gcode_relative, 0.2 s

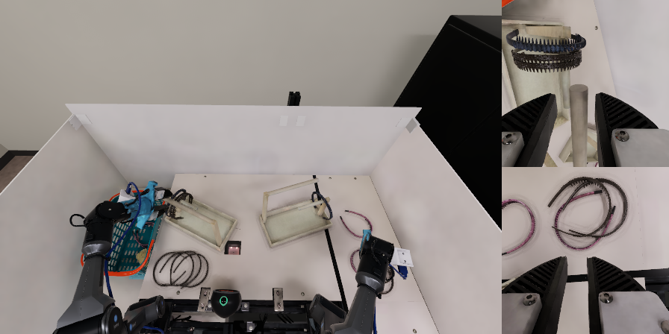R 145 -448 169, 15 -37 -92, -98 9 -20, 19. L 331 276 241, 63 -31 -71, 64 -31 70, 37. Camera -61 -38 923, 64 0 -77, 1 -100 1

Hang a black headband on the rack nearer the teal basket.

T1 G91 G1 X-4.0 Y-11.8 Z-16.4 A2.3 B1.6 C-5.3 S18.3
T2 G91 G1 X0.0 Y0.0 Z0.0 A0.0 B0.0 C0.0 S37.0
